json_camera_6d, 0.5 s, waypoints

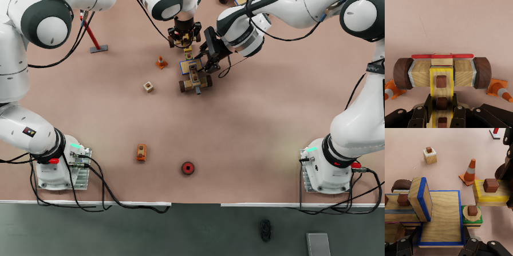R 27 -278 1235, -69 34 64, -22 -94 27, 64. L -28 -370 1199, 3 34 94, 97 -23 5, 31. Camera 1123, 0 -31 -95
{"right": {"position": [0.027, -0.278, 1.235], "rotation": [-0.688, -0.045, -0.724, -0.220, -0.938, 0.267], "gripper": 0.064}, "left": {"position": [-0.028, -0.370, 1.199], "rotation": [-0.231, -0.914, 0.333, 0.973, -0.228, 0.049], "gripper": 0.031}}

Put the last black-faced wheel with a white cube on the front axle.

{"right": {"position": [0.027, -0.278, 1.235], "rotation": [-0.689, -0.045, -0.724, -0.220, -0.938, 0.267], "gripper": 0.024}, "left": {"position": [-0.027, -0.370, 1.199], "rotation": [-0.231, -0.915, 0.331, 0.972, -0.228, 0.046], "gripper": 0.000}}
